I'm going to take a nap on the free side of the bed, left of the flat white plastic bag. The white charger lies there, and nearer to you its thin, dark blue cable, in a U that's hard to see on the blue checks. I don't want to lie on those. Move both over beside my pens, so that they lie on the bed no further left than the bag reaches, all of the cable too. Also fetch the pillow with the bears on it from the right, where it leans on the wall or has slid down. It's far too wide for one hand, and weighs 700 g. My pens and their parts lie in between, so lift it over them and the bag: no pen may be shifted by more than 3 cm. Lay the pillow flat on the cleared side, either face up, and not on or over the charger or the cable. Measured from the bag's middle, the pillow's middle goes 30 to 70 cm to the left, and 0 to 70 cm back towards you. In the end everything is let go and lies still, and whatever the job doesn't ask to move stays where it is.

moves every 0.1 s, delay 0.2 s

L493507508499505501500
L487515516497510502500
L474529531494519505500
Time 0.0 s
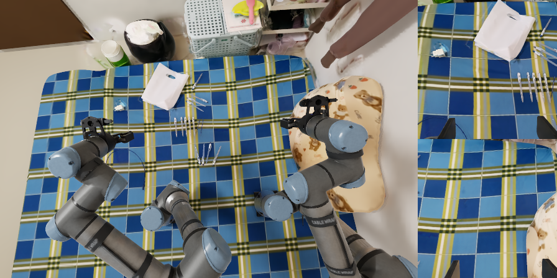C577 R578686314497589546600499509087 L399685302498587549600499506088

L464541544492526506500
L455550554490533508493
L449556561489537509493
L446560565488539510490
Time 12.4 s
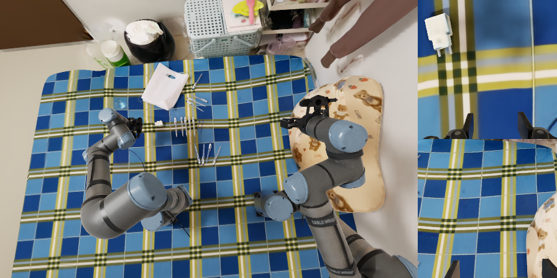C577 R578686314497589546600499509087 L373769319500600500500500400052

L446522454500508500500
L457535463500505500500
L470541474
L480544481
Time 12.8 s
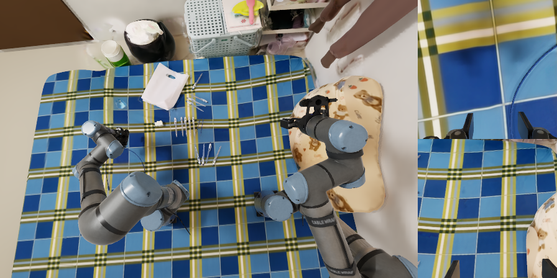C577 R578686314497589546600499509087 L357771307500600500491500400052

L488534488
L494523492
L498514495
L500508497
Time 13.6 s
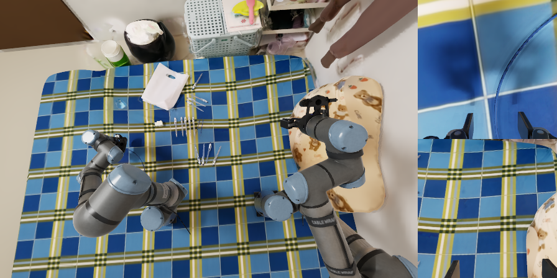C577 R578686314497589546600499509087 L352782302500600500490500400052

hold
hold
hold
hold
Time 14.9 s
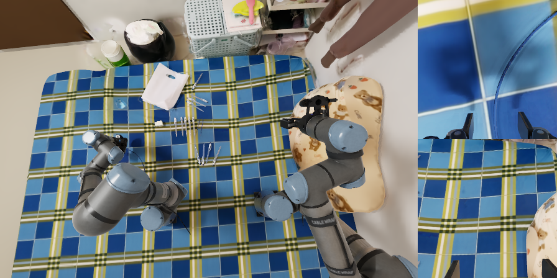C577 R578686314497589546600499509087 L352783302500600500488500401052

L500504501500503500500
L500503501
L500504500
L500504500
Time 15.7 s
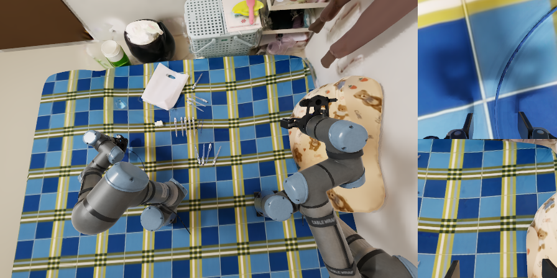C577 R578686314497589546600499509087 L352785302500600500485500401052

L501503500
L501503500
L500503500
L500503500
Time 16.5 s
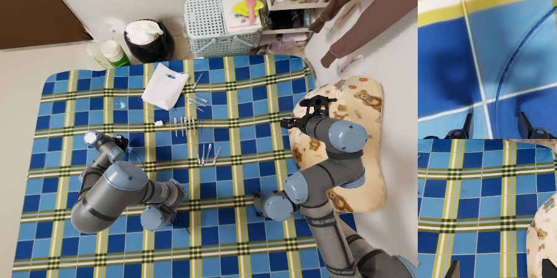C577 R578686314497589546600499509087 L352786302500600500485500401052

L501503500
L501503500
L500503500
L500503500
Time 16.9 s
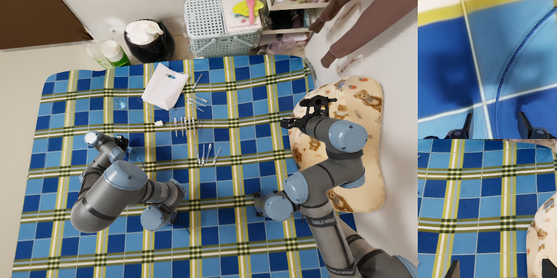C577 R578686314497589546600499509087 L352786302500600500485500401052

L500503500
L500503500
L500503500
L500503500
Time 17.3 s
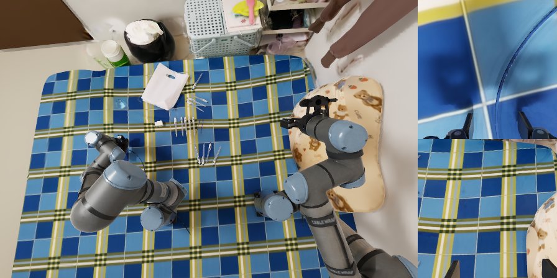C577 R578686314497589546600499509087 L352787302500600500485500401052

L500503500
L501503500
L501503500
L501503500
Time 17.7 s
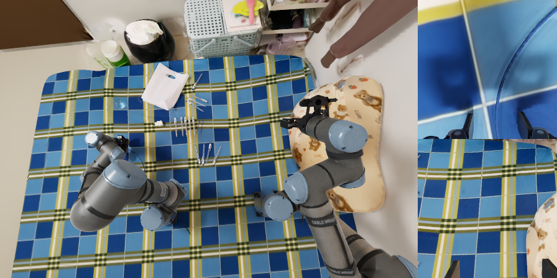C577 R578686314497589546600499509087 L352788302500600500485500401052

L500503500
L500503500
L500503500
L500503500
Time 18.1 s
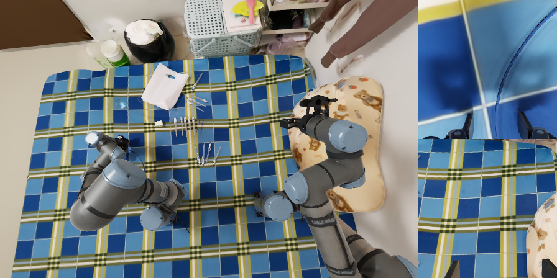C577 R578686314497589546600499509087 L352788302500600500485500401052

L500500500
hold
L500499500
L501498499
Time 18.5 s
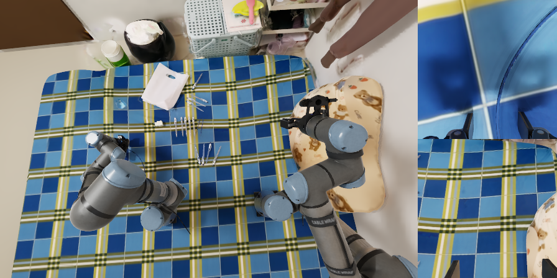C577 R578686314497589546600499509087 L352788302500600500485500401053

L501497499
L500497499
L500497500
L499498500
L499498500
L499498500
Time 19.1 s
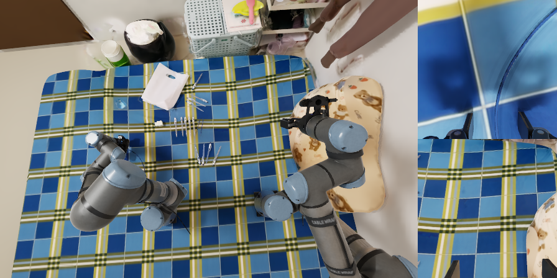C577 R578686314497589546600499509087 L352788302501600500485500401053

L499499500
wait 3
L500500501500500500460
L500500501500500500460
L500500500500500500460
hold
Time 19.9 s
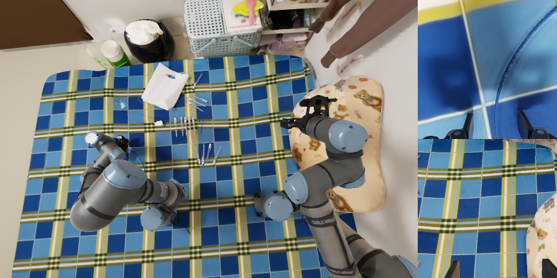C577 R578686314497589546600499509087 L352788302500600500485500401053

L500500500500500500462
L500500500500500500477
L500501500500500500488
L500501500500500500488
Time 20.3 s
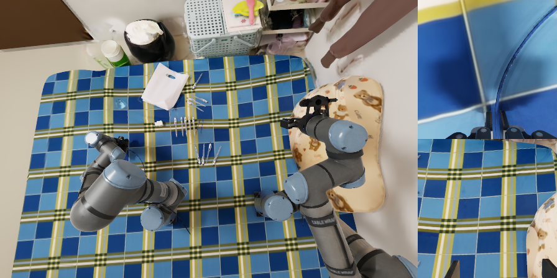C577 R578686314497589546600499509087 L352787302500600500485500401012

hold
hold
hold
hold
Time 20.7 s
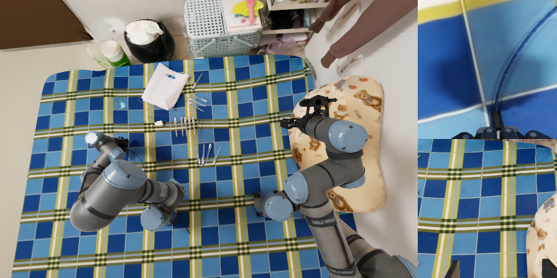C577 R578686314497589546600499509087 L351788302500600500485500401003

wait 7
L503488499
L506476498
L510454497
L513433498
L516417497
L518406497
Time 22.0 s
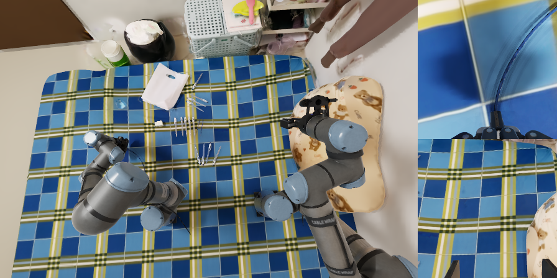C577 R578686314497589546600499509087 L353781302500600500485500401003

L521401496
L524398496
L533400496
L541402496
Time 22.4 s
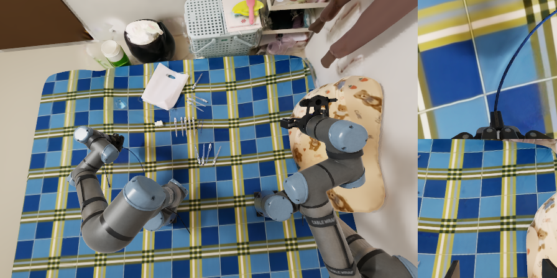C577 R578686314497589546600499509087 L358756301500600500485500401003

L555412496
L566420497500502500498
L579438497
L589452498500504500498
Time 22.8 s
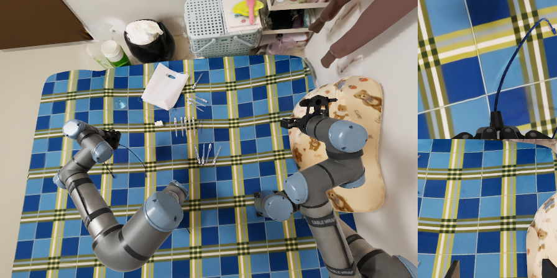C577 R578686314497589546600499509087 L370735300500600500485500401003

L597469499500504500498
L601481499500504500498
L600489499500504500498
L598495499500504500498
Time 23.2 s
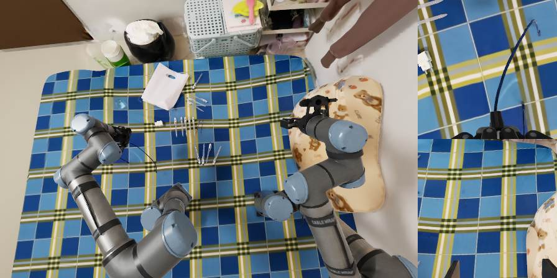C577 R578686314497589546600499509087 L389726301500600500482500402003

L583498499500503500498
L568499499
L546499498
L529499498
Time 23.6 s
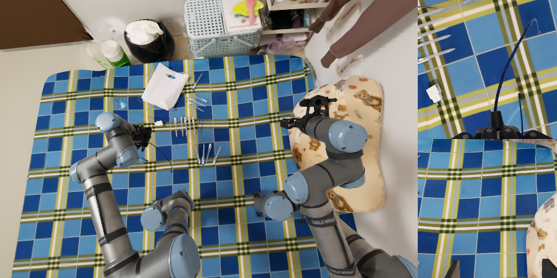C577 R578686314497589546600499509087 L411725301500600500479500402003

L516499498
L508499498
L504499499
L502500499
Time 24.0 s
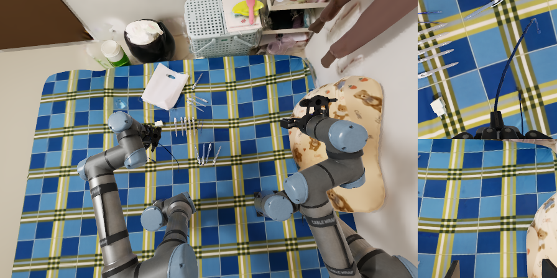C577 R578686314497589546600499509087 L418725301500600500479500402003

hold
hold
hold
L499512501
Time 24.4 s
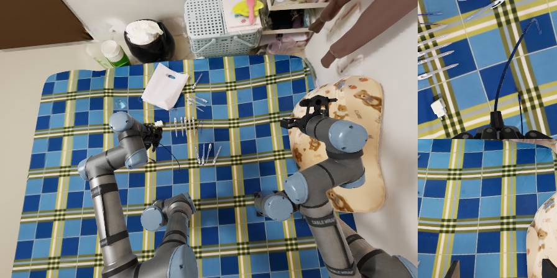C577 R578686314497589546600499509087 L418725300500600500479500402003

L499524503
L499547506
L499567508
L499584511
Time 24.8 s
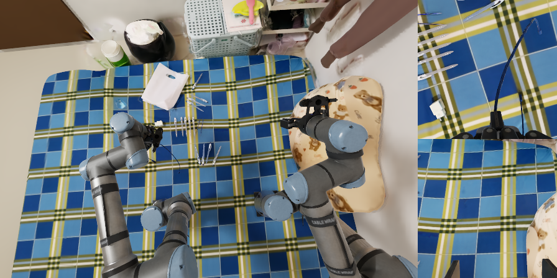C577 R578686314497589546600499509087 L418729301500600500479500402003

L499595512
L499600516
L500603519
L500599521
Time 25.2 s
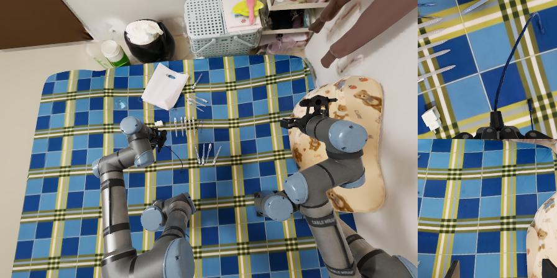C577 R578686314497589546600499509087 L418749303500600500479500402003

L500594523
L500581520
L500569516
L500557511
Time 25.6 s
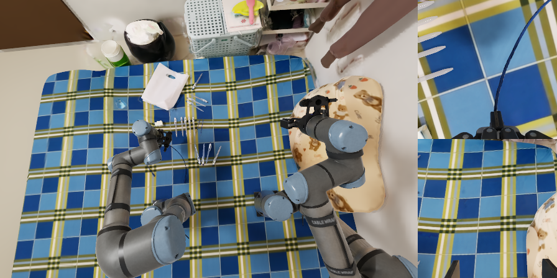C577 R578686314497589546600499509087 L418772309500600500479500402003

L500548507
L500534504
L500522502
L500512501
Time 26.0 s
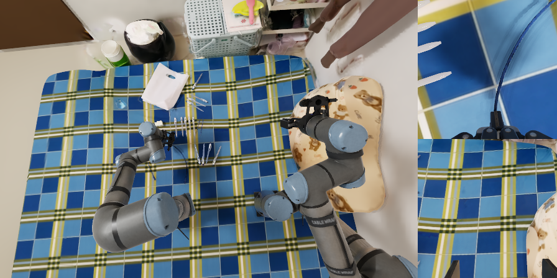C577 R578686314497589546600499509087 L418786311500600500479500402003

L500506501
L500503500
hold
hold
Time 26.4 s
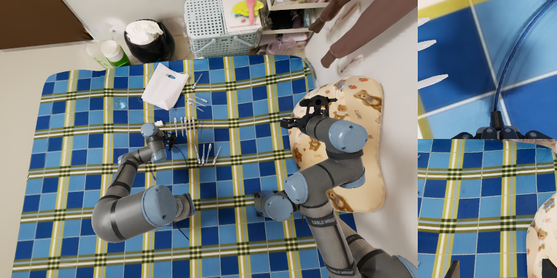C577 R578686314497589546600499509087 L418789311500600500479500402003

hold
L500498500
L500498500
L500498500
hold
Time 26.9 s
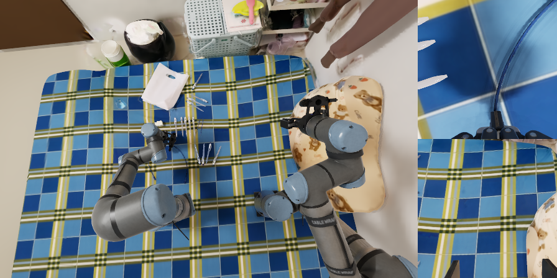C577 R578686314497589546600499509087 L418789311500600500479500402003

hold
hold
hold
hold
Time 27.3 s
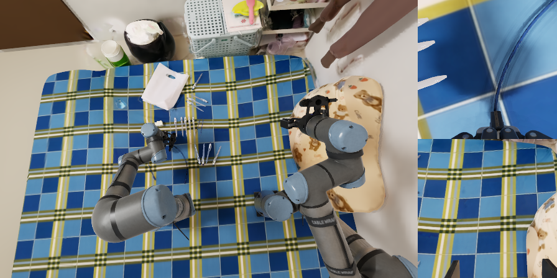C577 R578686314497589546600499509087 L418788311500600500479500402003

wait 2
R508500495501503502500 L500500500500500500524
R515500489502506503500 L500500500500501500524
R530501479504512506500 L500487500500501500524
R543501471505517509500 L500473500500500500524
R555501462507522511500 L506450504500500500512
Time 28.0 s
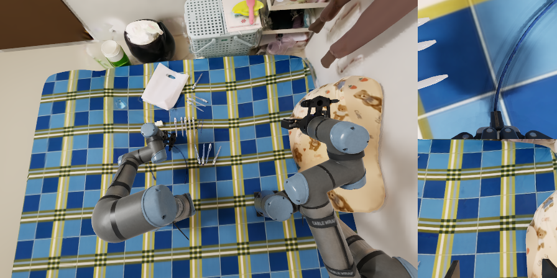C577 R580686313497588547600501506087 L418788311500600500478500402015

R563501457508526513500 L512430507
R568501453509528514500 L528429517497495498500
R570501450509529514500 L543433525495490497500
R571501449510529514500 L557446533490480493509
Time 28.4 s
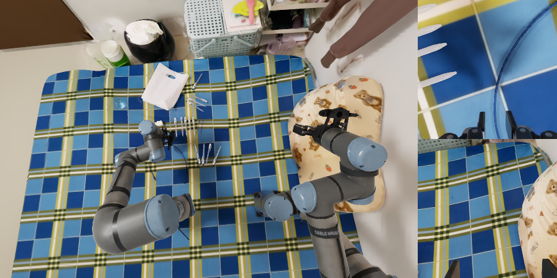C577 R593687304498585552599510488087 L420776313500600500478500402027

R572501449510529514500 L567457539486472490509
R572501448510530515500 L577465545484467488514
R572501447510531515500 L584469550483465487514
R570503445510532515500 L589471553482464488512
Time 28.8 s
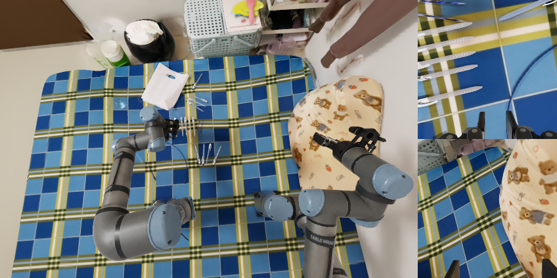C577 R611687292501581559591524465087 L433763321507599492495493400034

R569505443511533516500 L592472555482465488510
R566507440511534516500 L594472556482465488511
R564509438511534517500 L595472556482465488510
R559512434512536517500 L596472556482464487511
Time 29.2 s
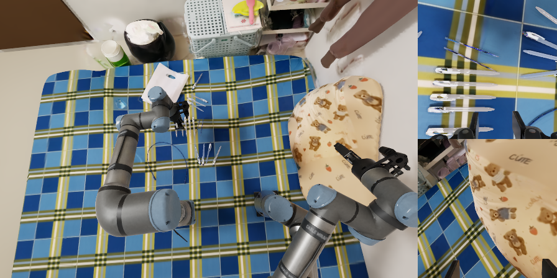C577 R628688279508576564575538446087 L454756335522596483523478405045

R556515432512537518500 L597473555482464487511
R551518429513539519495 L598474553481463487512
R547521427513540519495 L600475552481462486511
R541524424513540520493 L602477548480461486513
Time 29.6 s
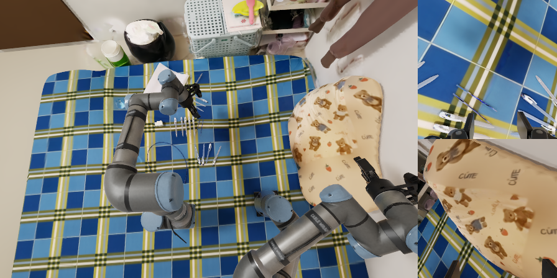C577 R642691263517572568549553431087 L478749349538590478546461420055

R536526423513540520490 L604479546480460486511
R530528421513540520492 L606481541480462486510
R526530421513540520495 L607483538481463486509
R522530424513541520493 L609486533483466487500
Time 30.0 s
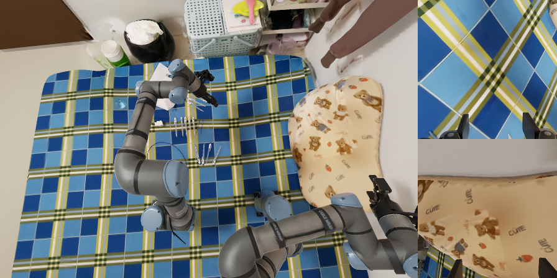C577 R652697245528568568515566427082 L502744360555581480563444446067

R519530427513541520500 L610488529484468488500
R517531433513541520494 L612491523485470489500
R515532437513541520494 L613493518485470489500
R514535440513538519494 L614496511485471489500
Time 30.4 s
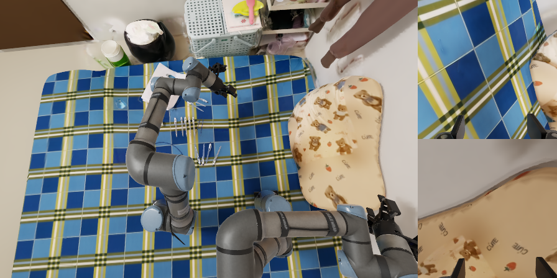C577 R657704227539567563479573435076 L528741369568573487568432474071

R513539442512536518500 L614499506485471489500
R512548443511532516500 L614502501485471489500
R512556444509529514500 L614504497485470488500
R510566449508527513500 L614505495485470488500
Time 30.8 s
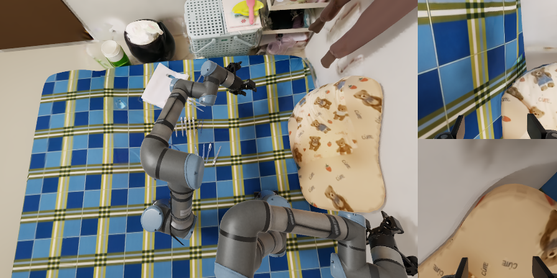C577 R661712213548567556450574455071 L555740372576565497565424499071

R508573455508526513500 L614506494485470488500
R506574462508525512500 L611506494485471488500
R504572468507524511500 L608506494486471489500
R503561475506520509500 L592505494488475490500
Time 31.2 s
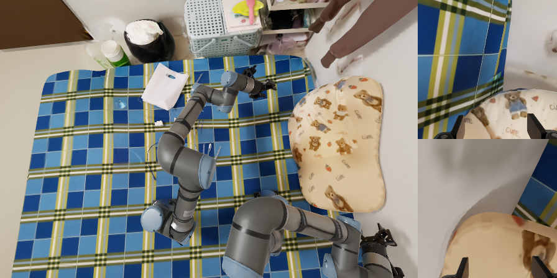C577 R664730200553569549432569475070 L586741371581558511554420527071

R502550481505516508500 L576505495490480492500
R501533487503511505500 L551504496493486494500
R500521492502506503500 L532503497495492497500
R500511496501504502500 L517502498497495498500
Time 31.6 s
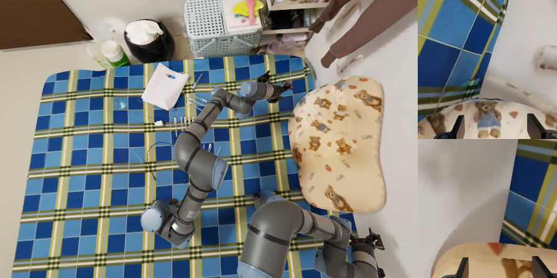C577 R664743195555571545425565488070 L605742370582553521542420542071

R500506498 L508502499
R500503499 L504502500
L502502500
hold
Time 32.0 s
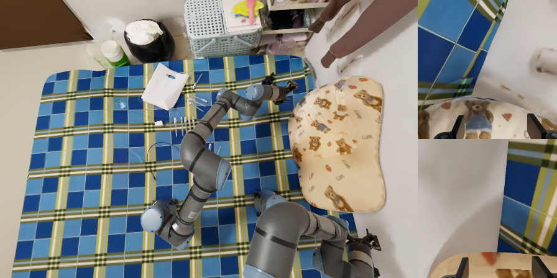C577 R664745194555571544424564491070 L608742370582553522540420545071

hold
hold
hold
hold
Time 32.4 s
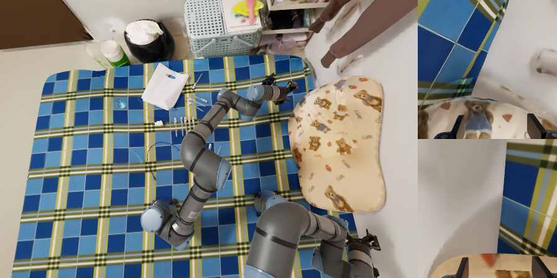C577 R664745194555571544424564491070 L608743370582553522539420545071

hold
R506508506501499499500 L509508505501502501500
R513516513502498499500 L518516509503503503500
R523527523504498499500 L531528516504504504500
R531536531505497498500 L541538520505505505500
R534541534505497498500 L547544523506506506500
R536543536506497498500 L549547524506506506500
